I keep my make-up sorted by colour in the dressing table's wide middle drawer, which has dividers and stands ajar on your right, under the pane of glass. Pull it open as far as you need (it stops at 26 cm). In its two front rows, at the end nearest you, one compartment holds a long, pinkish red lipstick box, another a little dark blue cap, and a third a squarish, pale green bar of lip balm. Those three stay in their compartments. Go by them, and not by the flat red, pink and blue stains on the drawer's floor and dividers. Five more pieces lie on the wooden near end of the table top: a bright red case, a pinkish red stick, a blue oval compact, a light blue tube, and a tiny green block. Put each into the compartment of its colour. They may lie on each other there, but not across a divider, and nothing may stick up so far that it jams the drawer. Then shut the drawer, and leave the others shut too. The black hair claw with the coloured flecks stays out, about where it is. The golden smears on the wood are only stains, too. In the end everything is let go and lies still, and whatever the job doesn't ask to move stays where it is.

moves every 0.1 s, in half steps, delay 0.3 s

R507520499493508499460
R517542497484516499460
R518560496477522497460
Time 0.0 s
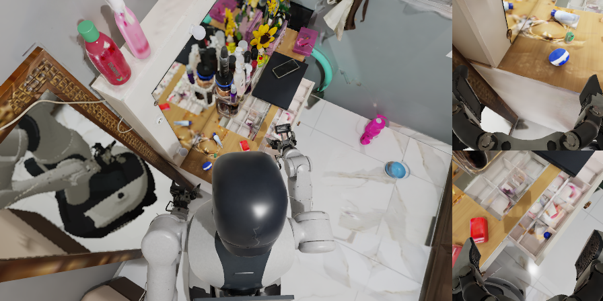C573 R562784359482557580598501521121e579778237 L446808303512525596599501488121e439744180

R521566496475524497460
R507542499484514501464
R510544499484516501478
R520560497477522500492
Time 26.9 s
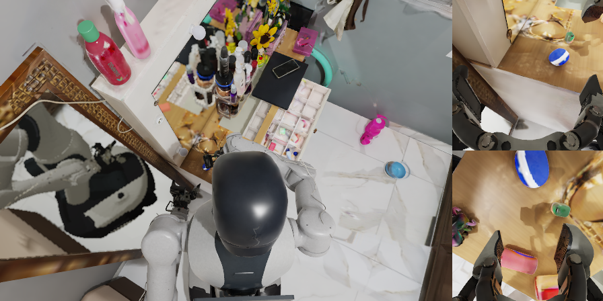C573 R486821333465593493472497596067e575754298 L446808303512525596599501488121e439744180

R472500497499490499500e469466522
R480502503501488496500
R476500498500488497500
R477500497499492499500
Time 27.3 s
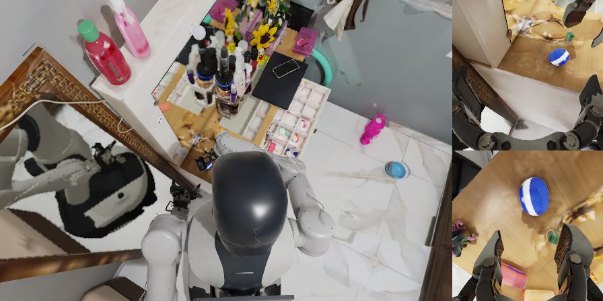C573 R475821331467593485458500591067e564750301 L446808303512525596599501488121e439744180

R482502498500494500500e477472514
R484502499501494499500e482468515
R494502506501494496500
R490500501500494497500
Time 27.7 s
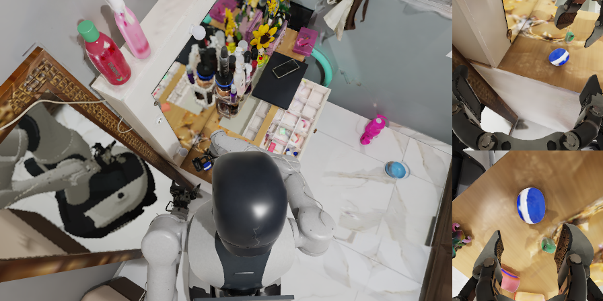C573 R472821331470594483452501588067e558747303 L446808303512525596599501488121e439744180

R487500499500494500500
R489500500e486476508
Re493478510
R506500509
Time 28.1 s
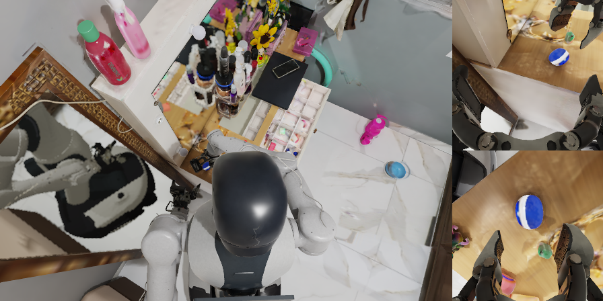C573 R469822330471594481448501585067e554742305 L446808303512525596599501488121e439744180

R503500503
hold
hold
hold
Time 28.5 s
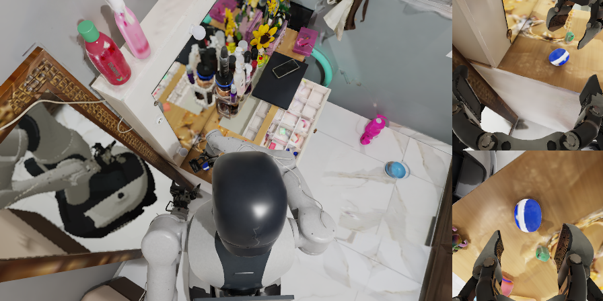C573 R468821330471594481447501585067e552740305 L446808303512525596599501488121e439744180

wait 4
R500524497500496500500
R500546494500494500500
R497554489
R493548487499496499500e466500489
R492538489e468494493
R494530497
R496514499501500499460
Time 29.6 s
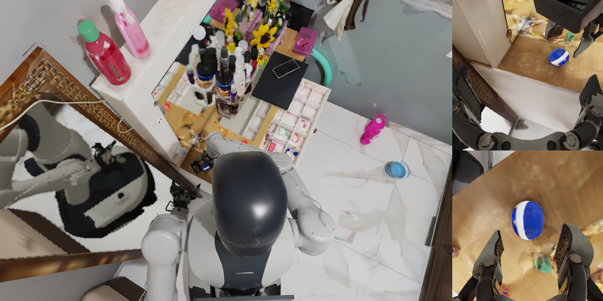C573 R468830329471594480445501583067e550742304 L446808303512525596599501488121e439744180

R496506496500500500460
R497500497499500501460
R497500497499500501460
R497500497500500500460
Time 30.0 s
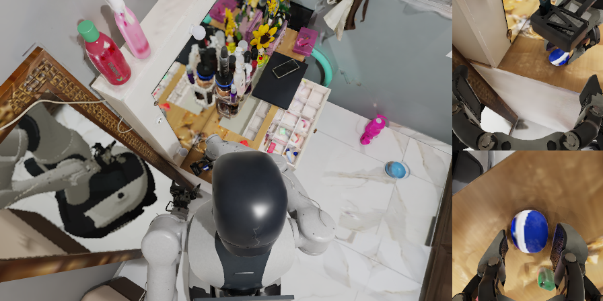C573 R467834329473594480444501583055e546742303 L446808303512525596599501488121e439744180

R497500497500498500460
R503478500
R506456503
R510434513
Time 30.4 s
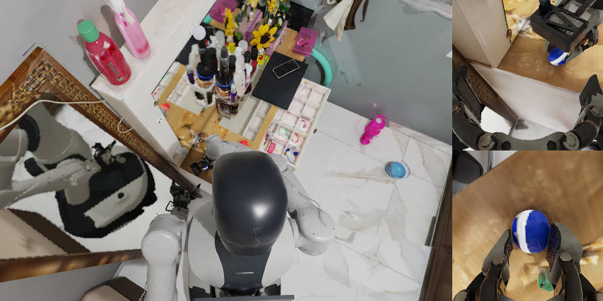C573 R467834329472594480444501583043e546741303 L446808303512525596599501488121e439744180

R511428514e535452533
R507454513e520462523
R510486513
R507500504
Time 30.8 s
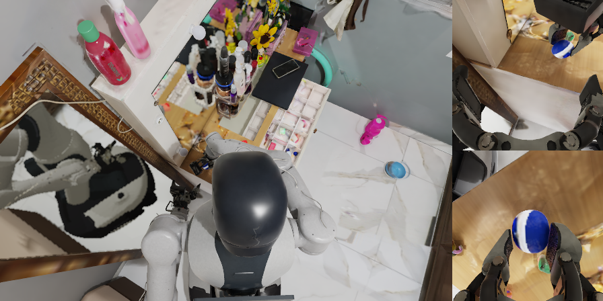C573 R468825328472594479444502583043e550738306 L446808303512525596599501488121e439744180

hold
hold
hold
hold
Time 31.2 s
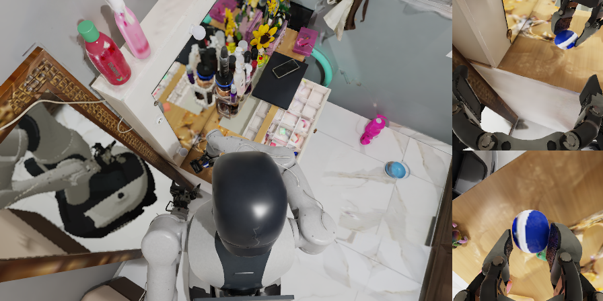C573 R469822329472594480443501582043e552734308 L446808303512525596599501488121e439744180

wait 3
R520496509500514500490
R540494520499526501490
R561490530499532501490
R568488531500536500490
R542492520500522500490
R542494520499522501490
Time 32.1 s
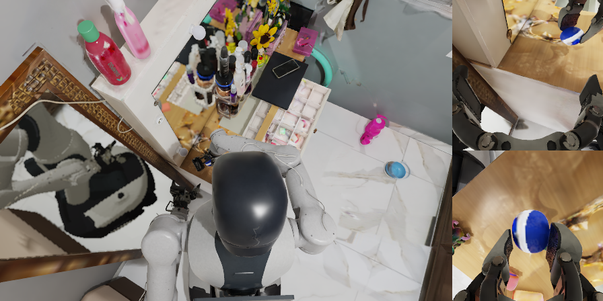C573 R474821332470594483454501589043e559734309 L446808303512525596599501488121e439744180

R554492526500532503490
R547496521500524500490
R545498520499524501490
R551496523500532503490
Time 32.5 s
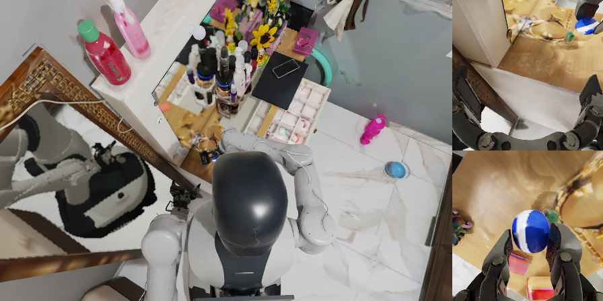C573 R484819337467594490473501596043e571734310 L446808303512525596599501488121e439744180

R545500520500522500490
R544500519499522501490
R552498524500532503490
R544500519500524500490
